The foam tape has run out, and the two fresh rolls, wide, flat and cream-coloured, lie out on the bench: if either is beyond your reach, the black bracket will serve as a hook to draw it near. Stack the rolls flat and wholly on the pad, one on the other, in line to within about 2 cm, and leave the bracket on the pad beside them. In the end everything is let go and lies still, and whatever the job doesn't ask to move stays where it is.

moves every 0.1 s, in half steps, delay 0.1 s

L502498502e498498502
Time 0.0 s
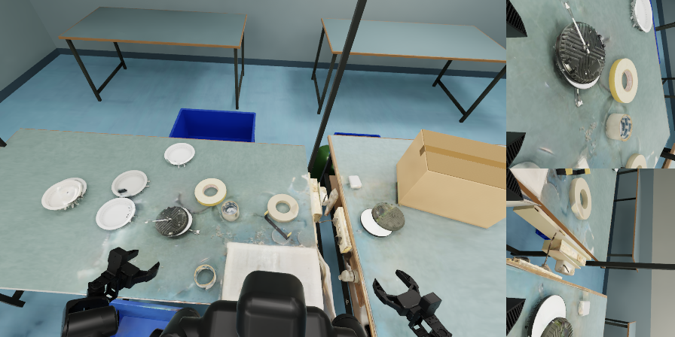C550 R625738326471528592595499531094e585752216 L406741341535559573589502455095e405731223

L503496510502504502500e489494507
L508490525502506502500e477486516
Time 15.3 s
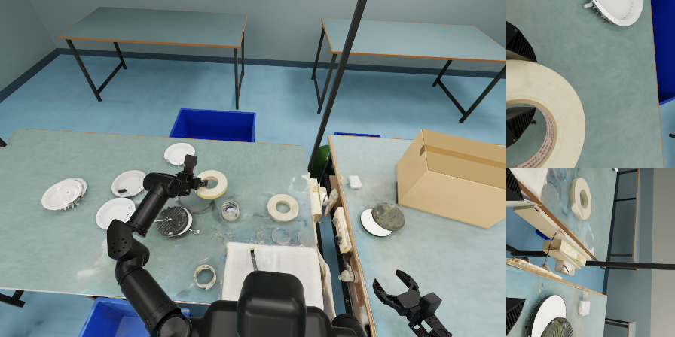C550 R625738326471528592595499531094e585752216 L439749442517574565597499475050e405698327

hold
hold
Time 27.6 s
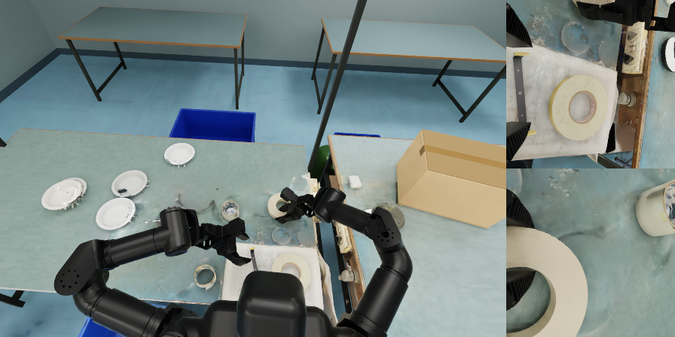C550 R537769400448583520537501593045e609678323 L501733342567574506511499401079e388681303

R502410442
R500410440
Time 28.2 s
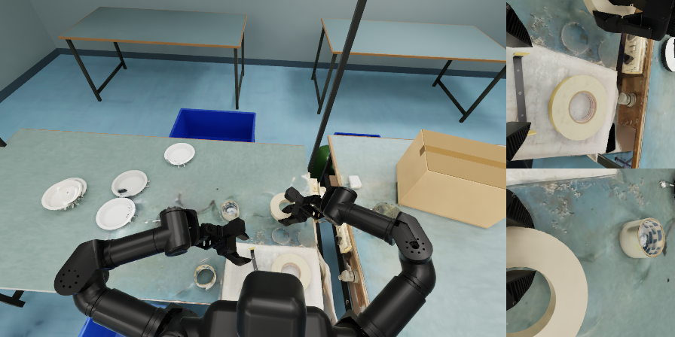C550 R537754390447582521537500593045e616669314 L501733342567574506511499401079e388681303

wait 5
R500500496e502500498
R502504478500502500490e513500489
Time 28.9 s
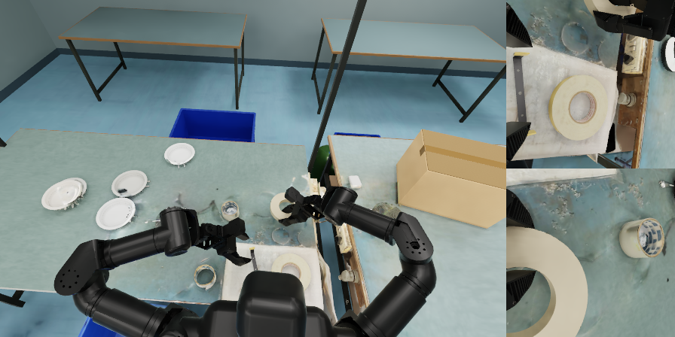C550 R537753389447582521537500593045e617669313 L501733342567574506511499401079e388681303

R503508454498506502490e526500476
R503512430498508502490e535500462
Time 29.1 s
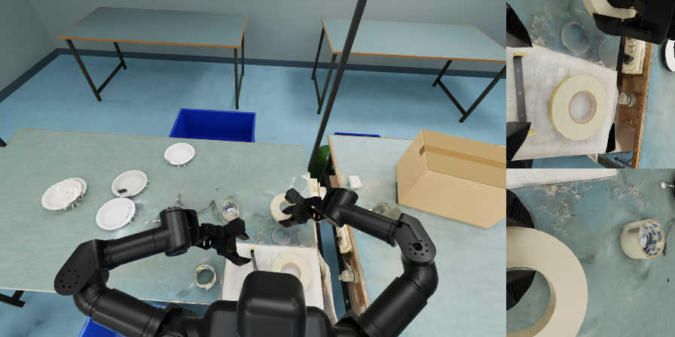C550 R537754386447582522539501592045e619669311 L501733342567574506511499401079e388681303

R504514408498510500490e543502453
R500514388498508500490e546506445
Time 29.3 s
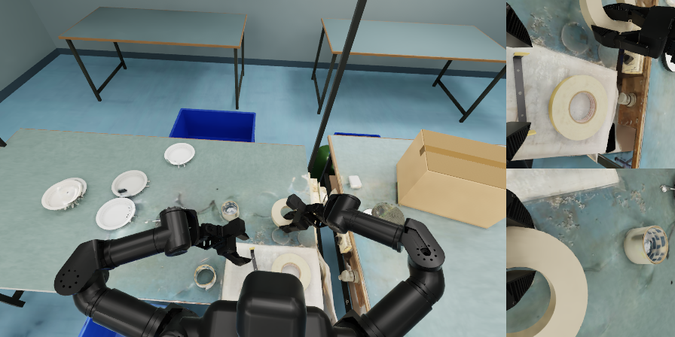C550 R538755377448582524543501590045e623669307 L501733342567574506511499401079e388681303

R495514375498506500490e546510441
R493512369498504500490e544514439
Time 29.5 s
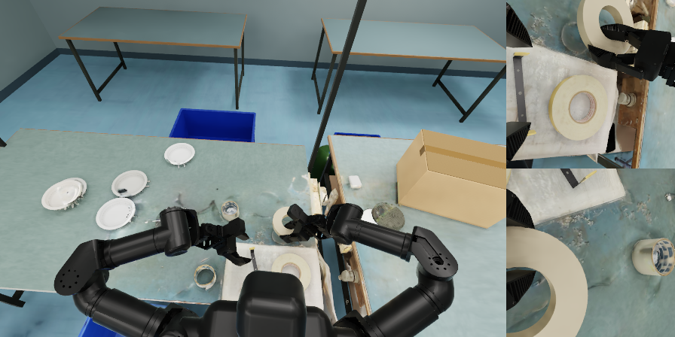C550 R538756365449582526546501589045e628670301 L501733342567574506511499401079e388681303

R491510369498504500490e540518441
R490506377e534520446
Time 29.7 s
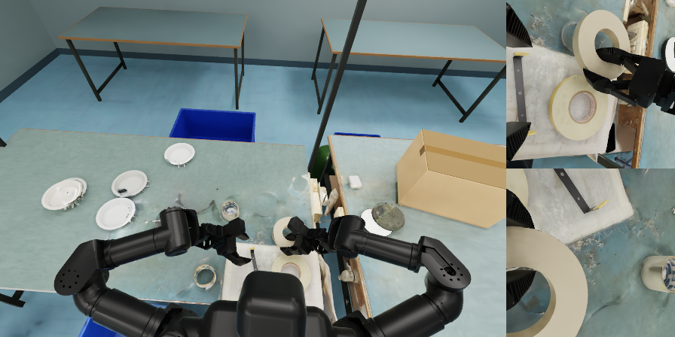C550 R537757353450582527548501588045e632672295 L501733342567574506511499401079e388681303

R489504391e527518454
R492502415502498498490e518516465
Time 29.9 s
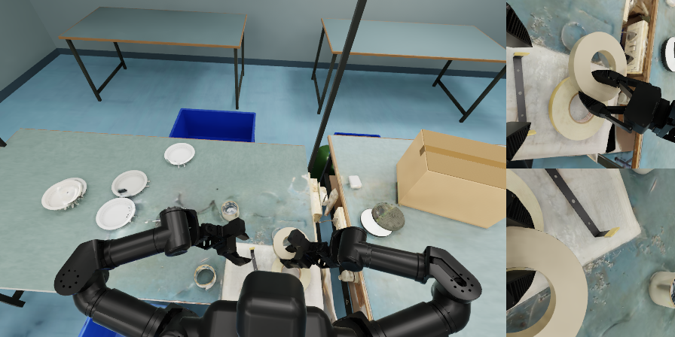C550 R536757340450582527548501588045e635674289 L501733342567574506511499401079e388681303

R494502447e511510481
R496502478e505504492
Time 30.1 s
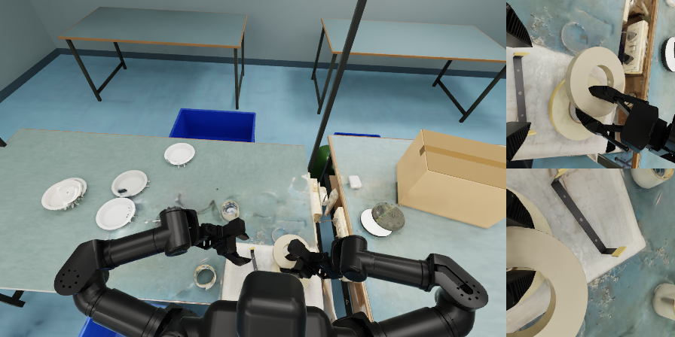C550 R536757335450582527548500588045e636675288 L501733342567574506511499401079e388681303

R500500496
hold
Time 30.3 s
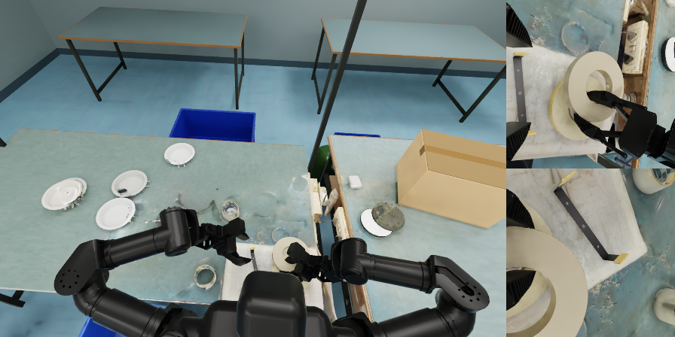C550 R536757335450582527548500588045e636675287 L501733342567574506511499401079e388681303

hold
hold
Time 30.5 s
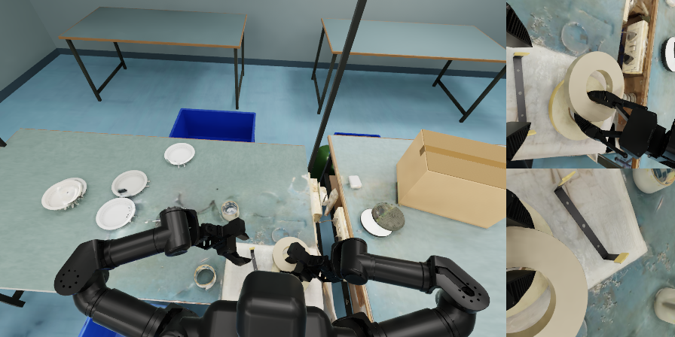C550 R536757335450582527548500588045e636676287 L501733342567574506511499401079e388681303

hold
R499504488
R500508478
R500512472
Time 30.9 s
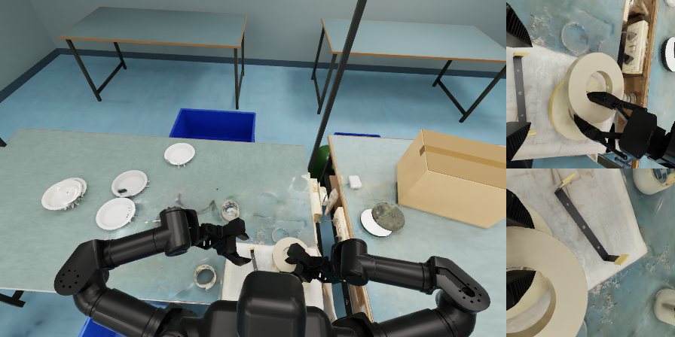C550 R536758333450582528548499588045e637676286 L501733342567574506511499401079e388681303

R500514470
R498514468
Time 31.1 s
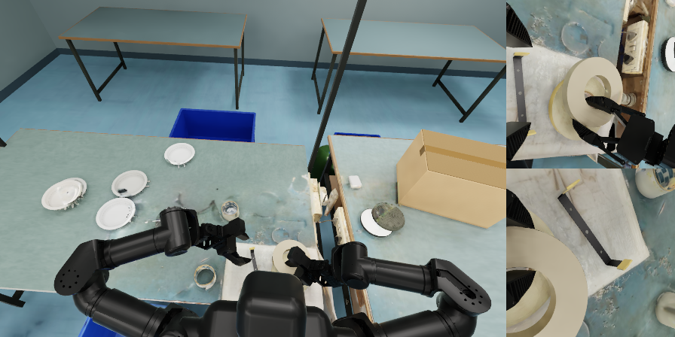C550 R536759331450582528548499588045e637677285 L501733342567574506511499401079e388681303

R500514470
R500512470
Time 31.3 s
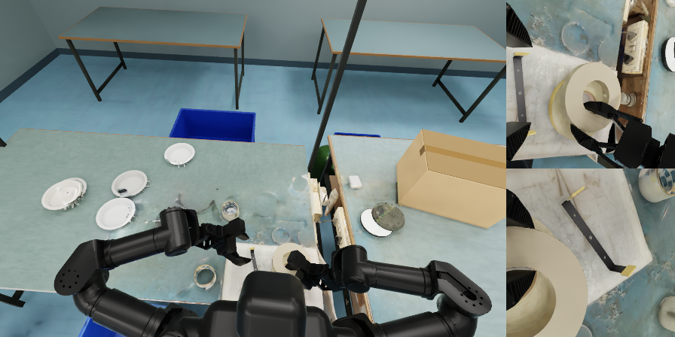C550 R535760328450582528548499588045e638679284 L501733342567574506511499401079e388681303

R500512470498500502490
R498514468
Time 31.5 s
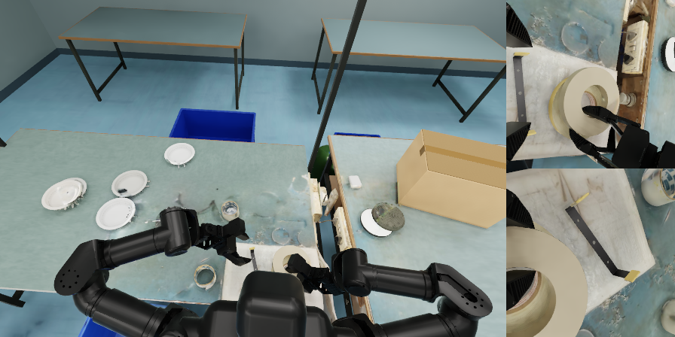C550 R535760325450582528548500588045e639680283 L501733342567574506511499401079e388681303

R500518476
R499520484
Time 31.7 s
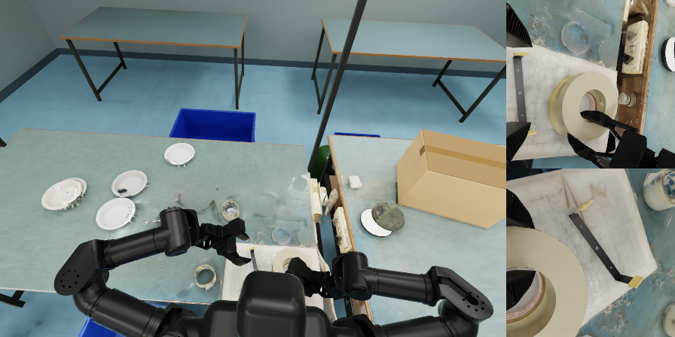C550 R535762323450582527547500588045e639682282 L501733342567574506511499401079e388681303

R499518490
R499518490
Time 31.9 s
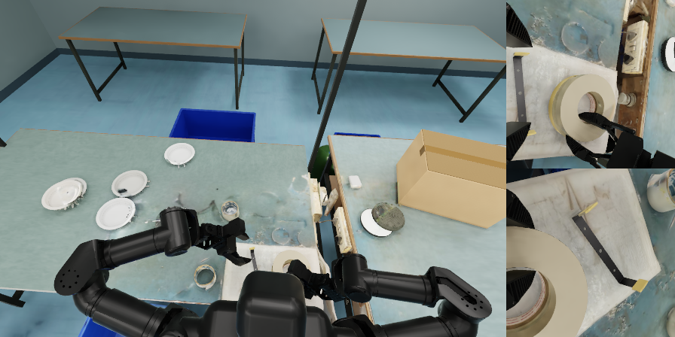C550 R535764322450582527548500588045e639683282 L501733342567574506511499401079e388681303

R500512494498500500531
R500506494498500500531
